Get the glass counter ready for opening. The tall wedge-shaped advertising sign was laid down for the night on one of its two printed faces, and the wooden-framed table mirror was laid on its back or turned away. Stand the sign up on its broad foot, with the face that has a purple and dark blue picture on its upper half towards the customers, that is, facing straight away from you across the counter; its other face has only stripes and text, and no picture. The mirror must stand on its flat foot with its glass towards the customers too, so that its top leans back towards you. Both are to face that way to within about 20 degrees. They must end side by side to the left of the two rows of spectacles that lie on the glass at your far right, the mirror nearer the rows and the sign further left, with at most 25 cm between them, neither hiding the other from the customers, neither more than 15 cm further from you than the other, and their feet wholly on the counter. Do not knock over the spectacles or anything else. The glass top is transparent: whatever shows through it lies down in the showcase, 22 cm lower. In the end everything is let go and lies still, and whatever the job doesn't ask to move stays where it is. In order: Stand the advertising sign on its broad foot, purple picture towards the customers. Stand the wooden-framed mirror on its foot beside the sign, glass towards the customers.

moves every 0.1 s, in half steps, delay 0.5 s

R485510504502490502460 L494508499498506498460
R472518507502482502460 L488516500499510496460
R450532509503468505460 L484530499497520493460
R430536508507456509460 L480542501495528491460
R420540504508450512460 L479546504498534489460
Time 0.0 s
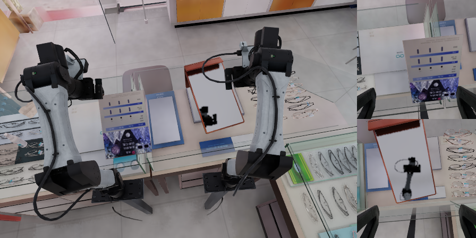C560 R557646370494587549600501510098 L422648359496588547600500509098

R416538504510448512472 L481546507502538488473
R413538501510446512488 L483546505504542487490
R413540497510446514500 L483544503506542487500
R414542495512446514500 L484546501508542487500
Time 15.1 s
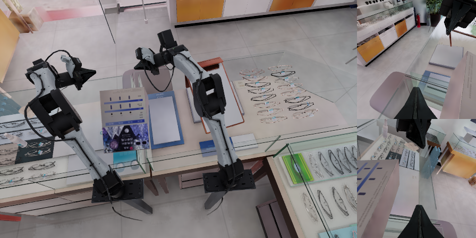C560 R452674412406534493481466592000 L408673408576528558558510419000

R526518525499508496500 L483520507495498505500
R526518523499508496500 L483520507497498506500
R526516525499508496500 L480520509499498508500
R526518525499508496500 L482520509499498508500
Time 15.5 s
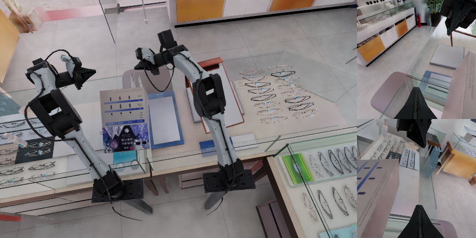C560 R452674413406535493481466592000 L408673409576527559559511420000

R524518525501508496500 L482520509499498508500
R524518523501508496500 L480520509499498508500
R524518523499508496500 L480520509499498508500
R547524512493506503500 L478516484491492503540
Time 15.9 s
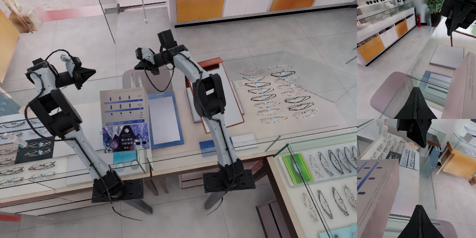C560 R452674413406534493481466592000 L408673409576527559559510420000

R569530502490502510500 L477510459486488500540
R591534479482502511500 L475522433478486496540
R596510462481500513500 L469518422482484499540
R590486449487498514500 L461522418484484501540
R576482438492500511500 L466534417485486504529
R567498430495502503500 L471542420487488506513
R561510427494504497500 L475546421487488506500
R553518430499506494500 L478544419487488506500
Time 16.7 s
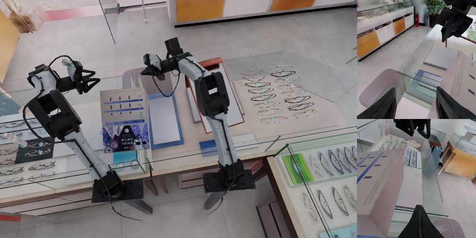C560 R460683412405531492482471594000 L409676403577528558561499421059

R548524433501508492500 L480544417487488506500
R546530433502510488500 L480544417487488506500
R540536432503512484500 L482544416485490505500
R534538431505512483500 L486544416485490505500
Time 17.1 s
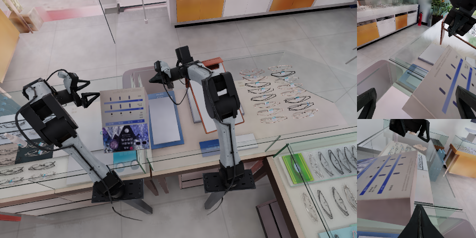C560 R469685401404527488482477596000 L407682390574530560566487426097

R532540431505514481500 L488544415487492506500
R525544425503512480500 L493540413487492506500
R521548427501514480500 L495540412486492508500
R521552428499514480500 L499538413484492507500
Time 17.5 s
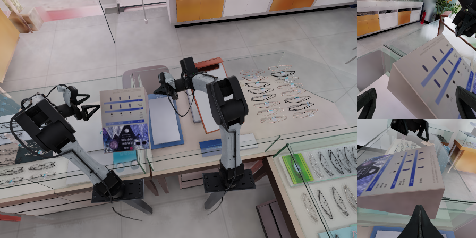C560 R474690388405530489482480596000 L407688377572531562570477432097

R514558429498514479500 L507540414485492505500
R511556437498514479500 L510542421485494505500
R509552447497514481500 L510540429487496506500
R511544459497514483500 L504534440488498508500
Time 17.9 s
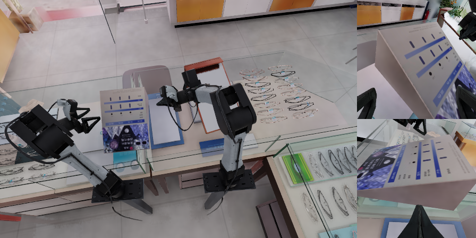C560 R477696376408537493484478596000 L408694364569533564572469439097

R516530478498514487500 L497526459492500511500
R515530486497512491500 L497528473496502511500
R512530492499510494500 L498532479496502511500
R510534490497508493500 L499534480496502510500
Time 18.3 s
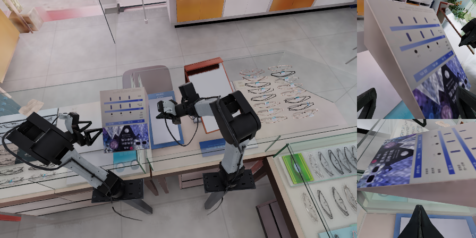C560 R476703364411544495484478596000 L411699352566536566575461446097

R512540488495508491500 L497532481495500507500
R514544488493508491500 L495530483495500507500
R515544486492508490500 L495528483495500505500
R514544488492508490500 L495530483493500505500
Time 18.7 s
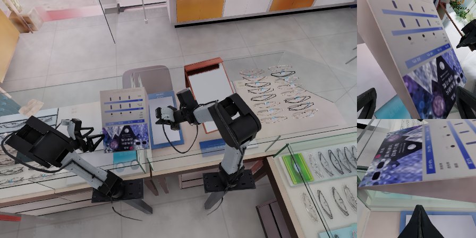C560 R475707360412547498485478596000 L413702347565538566575460448097

R515542486493506491500 L495532483493500505500
R516538489493506491500 L493528484493500503500
R518532491493506493500 L492522486491500503500
R517528493495506493500 L490520486491500503500
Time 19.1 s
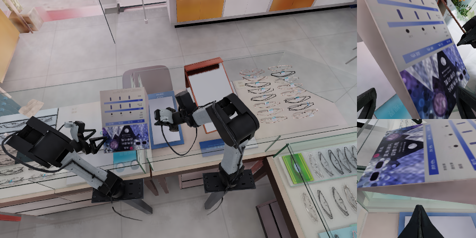C560 R474709359412547499486476596000 L415705346565538566576461448097

R520526491495506493500 L490520486491500503500
R520526491495506493500 L490520486493500503500
R520524491495506493500 L490520486493500503500
R519524493495506493500 L490518486493500503500
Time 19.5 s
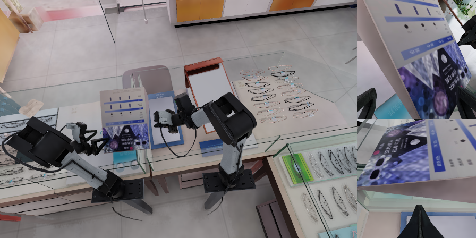C560 R473711359412548499486477596000 L416707346564539566576463447097

R519524493495506493500 L490518488493500503500
R519524493493506493500 L490518488493500503500
R519524493495506493500 L490518488493500503500
R519524493495506493500 L490518486493500503500
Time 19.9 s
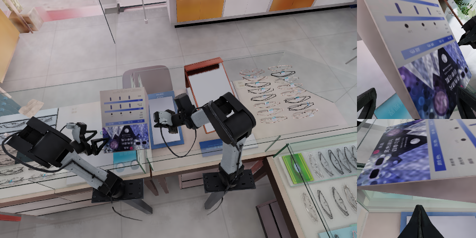C560 R473712359412548499486477596000 L416707346564539566576462448097

R519524493493506493500 L490518486493500503500
R519524493495506493500 L492516488
R517524493495506493500 L493516491
R519524493495506493500 L493516491
R519524493493506493500 L493514491
R519524493493506493500 L493514491
R519524493495506493500 L493514491
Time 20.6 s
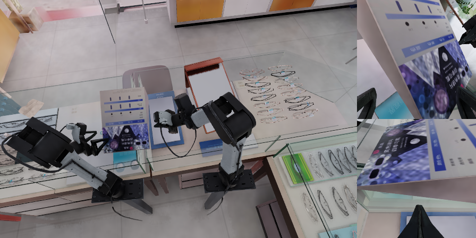C560 R473712359412548499486477596000 L415708345564540566577462448097

R519524493495506493500 L493514491
R519524493495506493500 L493514491
R519524493495506493500 L493514491
R520524491495506493500 L495512493
R515518496495506495500 L496506497
R510510500496504497500
R508506501
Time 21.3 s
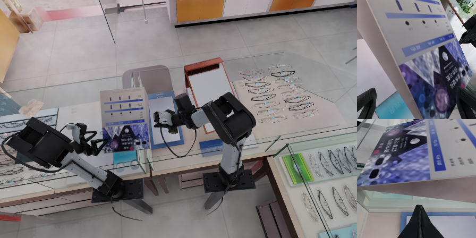C560 R473712359412548499486477596000 L415708345564540565577462448097

R508506501
R508506501
R508506501
R508506501
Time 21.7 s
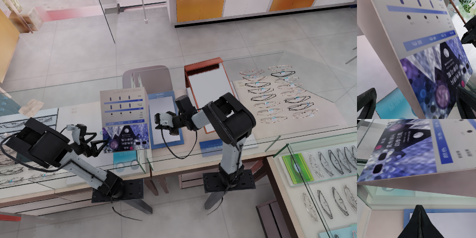C560 R475714357413550499487479597000 L415709344564541565577461449097

R508506501
R506506499
R504506499
R504504501
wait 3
R487502506 L512504500
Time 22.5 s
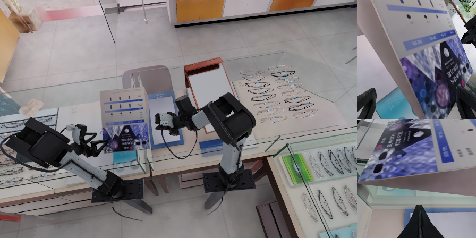C560 R475714357414550499487480597000 L415709344564542564577461449097

R474504510 L526510501
R474502510 L531506499
R464492510 L536496500499498494500
R460486509506500503500 L535492506
R458486509506500503500 L537490507
R468486511 L529488507
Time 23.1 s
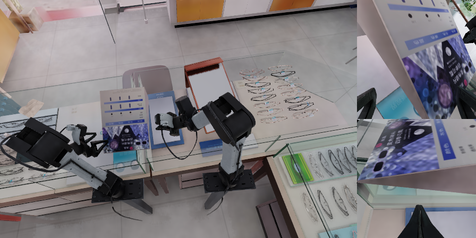C560 R475716357414551499488481597000 L414711344563542565578463449097

R472482509505498505500 L528486505499500494500
R472478507505496507500 L528488503
R469476505507494507500 L530490501499502494500
R467476502507494507500 L530490501499502494500
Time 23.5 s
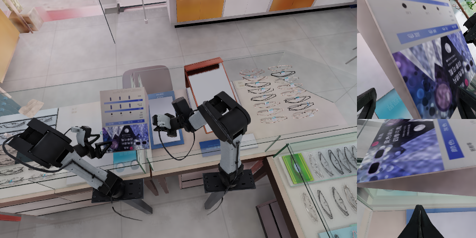C560 R472718357415552499488482598000 L418713344563543565578463449097

R467476502507494509500 L530490501501502494500
R471478503505496507500 L524488502
R477480504503496505500 L518488503
R481480507503496505500 L513488504
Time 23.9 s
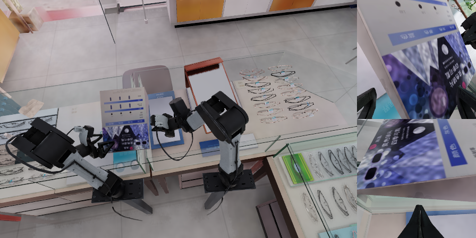C560 R470718357415552499488482598000 L421713344564543564577461450097

R483482507505496505500 L513488504
R485484505503496505500 L513488504
R485484505503498505500 L514488502
R485484505503498505500 L510490502
